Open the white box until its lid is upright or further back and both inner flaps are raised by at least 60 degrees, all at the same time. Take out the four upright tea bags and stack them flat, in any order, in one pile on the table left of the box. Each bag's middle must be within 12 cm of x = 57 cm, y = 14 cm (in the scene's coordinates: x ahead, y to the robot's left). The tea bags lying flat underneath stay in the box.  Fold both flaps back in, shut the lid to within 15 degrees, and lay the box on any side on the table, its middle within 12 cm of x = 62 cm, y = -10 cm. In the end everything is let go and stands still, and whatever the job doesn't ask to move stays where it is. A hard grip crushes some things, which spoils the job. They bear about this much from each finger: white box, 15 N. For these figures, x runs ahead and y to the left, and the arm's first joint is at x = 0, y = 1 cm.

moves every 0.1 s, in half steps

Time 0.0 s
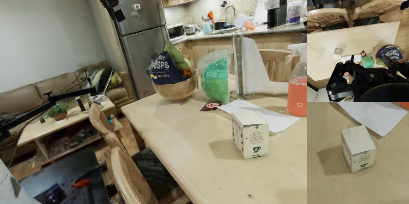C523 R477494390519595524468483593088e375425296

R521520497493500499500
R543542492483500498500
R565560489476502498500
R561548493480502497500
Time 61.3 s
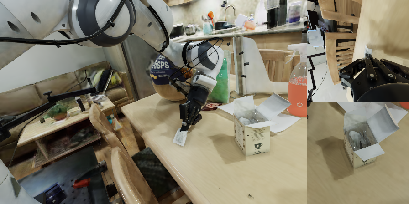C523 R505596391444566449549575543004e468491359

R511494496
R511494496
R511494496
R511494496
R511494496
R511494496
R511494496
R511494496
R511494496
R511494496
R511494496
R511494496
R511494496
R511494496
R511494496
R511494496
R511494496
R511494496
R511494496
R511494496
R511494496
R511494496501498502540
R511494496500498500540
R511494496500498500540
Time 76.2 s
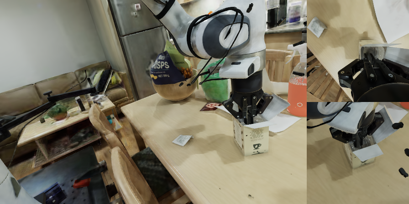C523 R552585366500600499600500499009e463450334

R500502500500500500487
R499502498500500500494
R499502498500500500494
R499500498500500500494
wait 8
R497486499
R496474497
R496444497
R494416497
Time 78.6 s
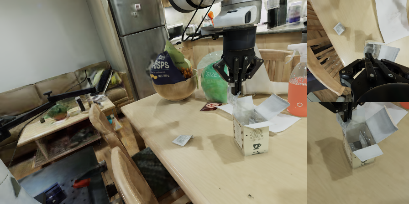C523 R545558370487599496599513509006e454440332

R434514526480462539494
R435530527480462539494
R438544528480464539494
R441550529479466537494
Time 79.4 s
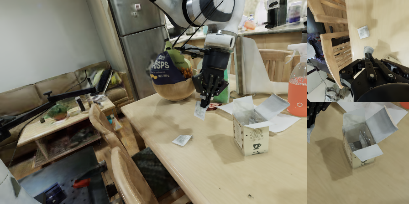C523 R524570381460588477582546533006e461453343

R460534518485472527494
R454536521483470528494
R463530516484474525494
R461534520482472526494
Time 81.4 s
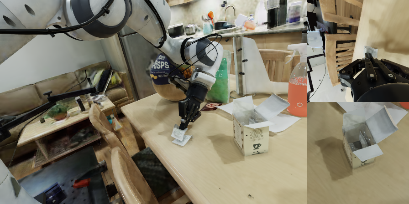C523 R505595393444568453550573546006e467487359

R508504486494496501494
R509498488494496501494
R509494488494496501494
R509492488496496500494
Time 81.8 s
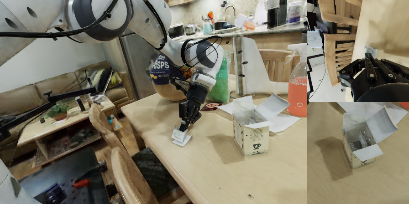C523 R505596393444568452550573546006e467488359

R509492488496496500494
R509492488496494500494
R509492488496494500494
R509492488495496498494
R509492488495496498494
R509492488495496498494
R509492488495496498494
R509492488495496498494
R508492489496496500494
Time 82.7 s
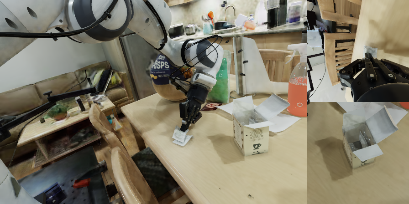C523 R506596392445568451550573546006e467488359

R502494492
R500494496
R499496498
R499496498
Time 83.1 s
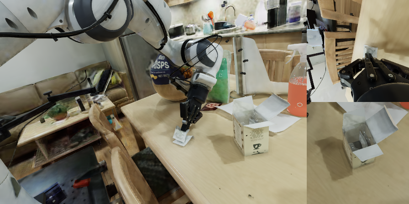C523 R506595392446568450550574545006e467489359

R499496498
R499496498
R498496497
hold
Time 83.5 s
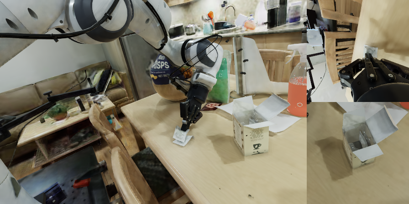C523 R506595392446567450550574545006e467489360

hold
hold
hold
hold
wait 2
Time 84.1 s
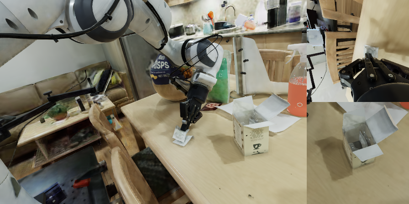C523 R506595391445567450549574545006e467489359

hold
hold
hold
hold
R499500503500500500540
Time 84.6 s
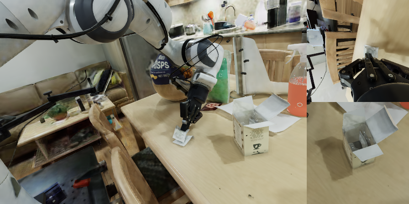C523 R506595391445567450549574545006e467489359

R501500502500500500540
R500500500500500500540
R500500500500500500540
R500500500500500500537
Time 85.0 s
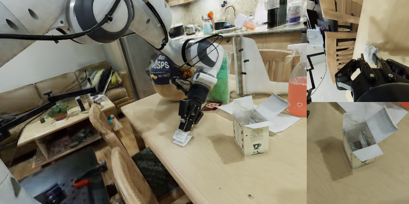C523 R506595391445567450549574545037e467489359

R500500500500500500529
R500500500500500500520
R500500500500500500512
hold
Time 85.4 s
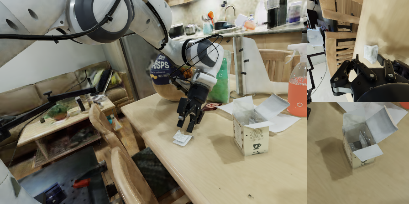C523 R506595391445567450549574545062e467489359

hold
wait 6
R502462499
R503426498501502497500
R522402485504510486460
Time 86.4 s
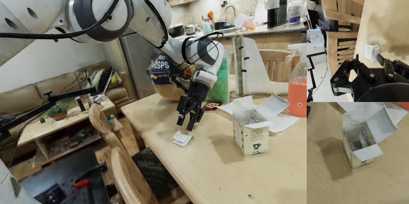C523 R506593392445567450549575545062e467488359

R537390472508520477460
R544396457510528469460
R546412447513536463467
R539424443515538462476
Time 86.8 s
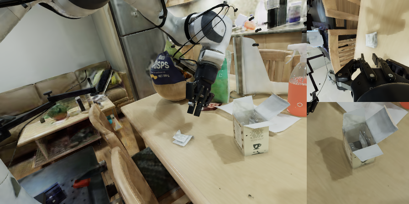C523 R518577388451577459564563543027e466472353

R532432443515540462485
R527436446517542461494
R526436449517542461500
R527438450517542461500
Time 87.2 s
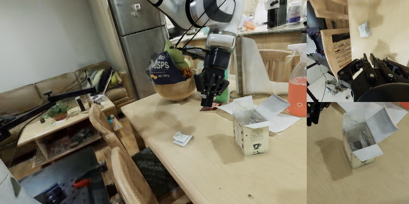C523 R528568381462588472581547535017e463456344

R530440451519542460500
R537452452520542461500
R544462452520542461500
R552478454520542461500
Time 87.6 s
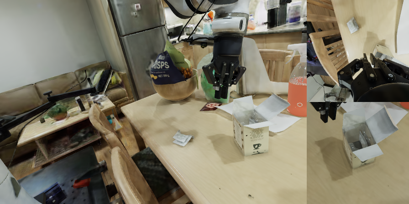C523 R539561374476596484593527523017e458446338

R559488458518540462500
R538494469515532473500
R535500473516530475500
R536502478514528476500
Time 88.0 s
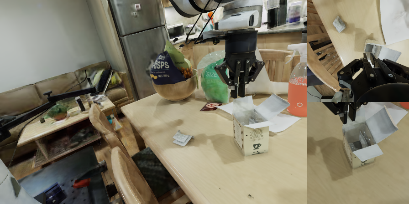C523 R549561369488599492598512512017e457443334

R536502478514528476500
R526498481513524481500
R512506484510520485500
R501512490508516491500
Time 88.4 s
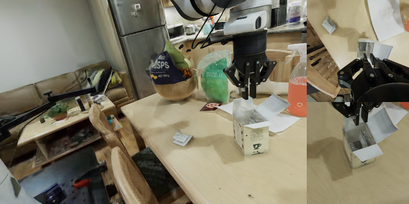C523 R555562367496600496600504505017e457443333

R495516491507514492500
R496518493508512493500
R498518492508512493500
R500520491508512493500
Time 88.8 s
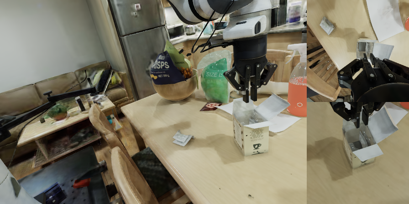C523 R555565367497600497600503504017e457443333

R500522491506510494500
R501520493506510494500
R499516494506510494500
R500510496506510494500
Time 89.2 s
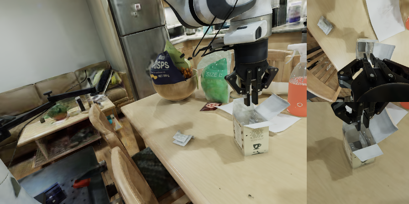C523 R555567366498600497600502503017e458444333

R497506495507510496500
R497502495505510497500
R497502495505510497500
R497502495504508495500
R495502496504508495500
R495502496504508495500
R495502496504508495500
R495502496504508495500
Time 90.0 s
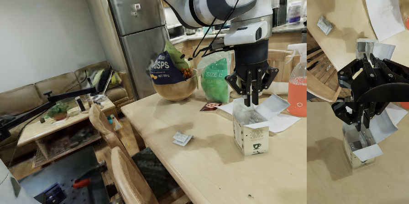C523 R555567366498600498600502503017e458444333

R495502496504508495500
R495500496505508497500
R494498497503506498500
R493494499
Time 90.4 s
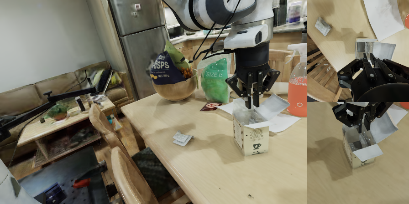C523 R556569365500600499600500500017e458444333

R494490501
R494490501
R494490501
R494490501
R494490501
R494490501
R494490501
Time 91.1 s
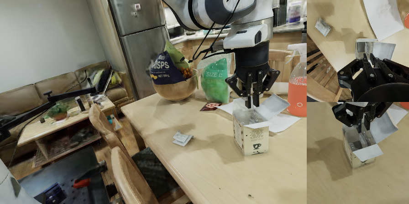C523 R555568365500600500600500499017e458444333

R494494501
R496496500
hold
hold
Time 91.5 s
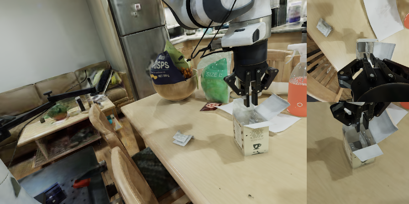C523 R555567366500600500600500499017e457443333

hold
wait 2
R500524500
R500542500500502500500
R500544500
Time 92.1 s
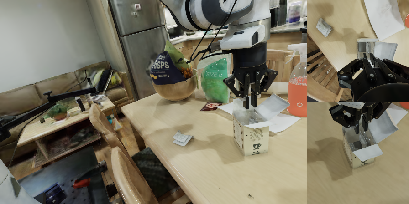C523 R554569365500600500600500499017e457443333

R505552502
R509550504
R511544503
R512540505
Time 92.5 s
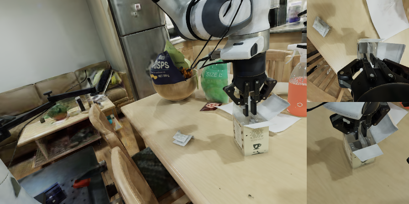C523 R553575365500600500600500498017e459445334

R515536506
R516532505
R517528506
R520526507
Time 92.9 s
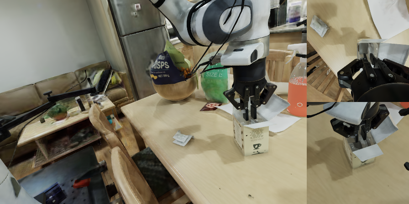C523 R553578365500600500600500498017e460447334

R525526507
R526528506
R526524506
R525520507
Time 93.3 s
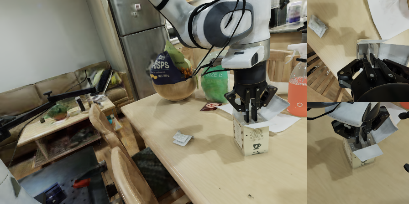C523 R554579365500600500600500498017e461448335

R522516506
R522514506
R521512504
R519512505
R519514505
R519514505
R519514505
R519514505
R519514505
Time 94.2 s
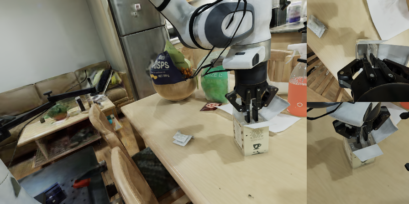C523 R555580365500600500600500498017e461449335

R516512505
R513510502
R507504501
hold
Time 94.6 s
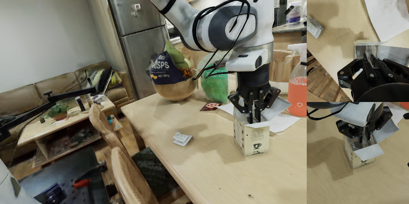C523 R557582366501600499600499498017e463450336

hold
hold
hold
R496498500
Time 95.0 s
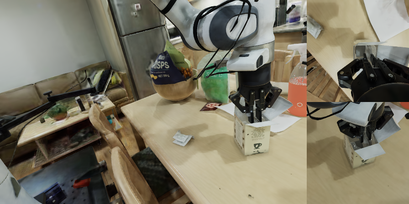C523 R557581365501600500600499498017e463451335

R496500500
R494500501
R494500501
R494500501
R494500501
R494500501
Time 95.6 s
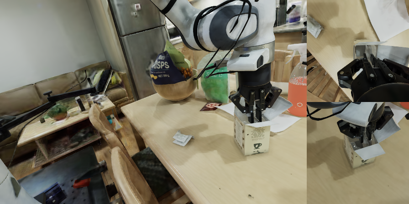C523 R557582365501600500600499498017e463451335

R496498500
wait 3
R498504501
R498510501
R498512501
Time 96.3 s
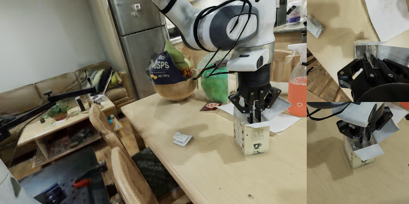C523 R557582365500600500600500498017e463451335

R500518500
R500522500
R503520501
R505516502
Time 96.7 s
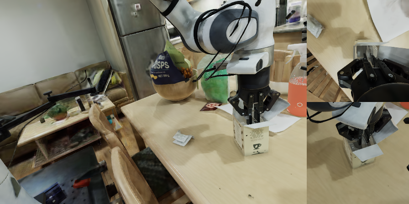C523 R556583365499600500600501498017e464451335

R505512502
R505512502
R505512502
R505512502
R505512502
R505512502
R505510502
R505510502
R505510502
R505510502
R505502502
R504494500
R505494502
R507496501
R507502501
R507510501
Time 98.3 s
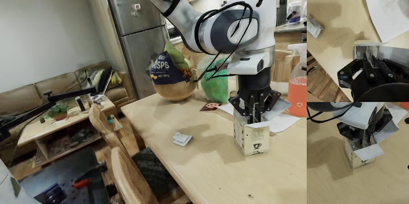C523 R557584365499600500600501498017e464452336

R505510502
R505508502
R505500502
R504500500
R504500500
R504500500
R504500500
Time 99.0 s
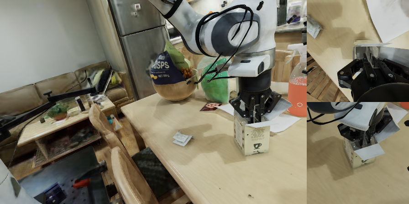C523 R557585365499600500600501498017e465453336

hold
hold
hold
hold
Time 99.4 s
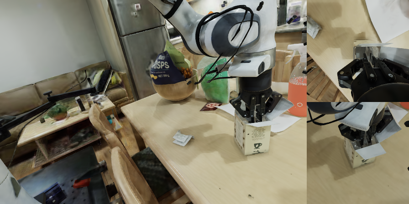C523 R558585365500600500600500498017e465453336

hold
hold
R498500501500500500483
R498500501500500500483
R498500501500500500485
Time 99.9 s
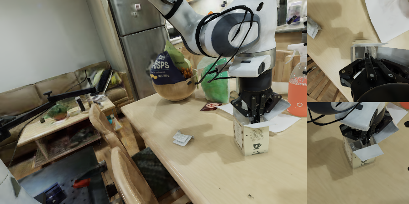C523 R558585365500600500600500498004e465453336

R497498499500500500495
hold
hold
hold
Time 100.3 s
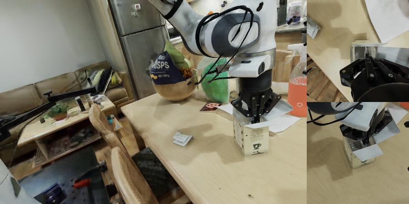C523 R558585365500600500600500498002e465453336

hold
hold
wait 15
R493486499
R489472497
